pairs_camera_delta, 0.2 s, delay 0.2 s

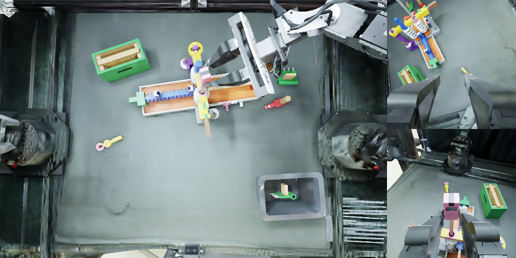R 27 -101 460, -81 31 50, -32 -95 7, 20. L -313 8 399, 69 6 73, -30 93 20, 32. Camera 717, 0 -7 -100

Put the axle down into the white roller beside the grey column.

R: position x=-1 y=+1 z=+11 rotation rx=+0.0 ry=-0.1 rz=-0.4 grip=-4 | L: position x=+0 y=+0 z=+0 grip=+1
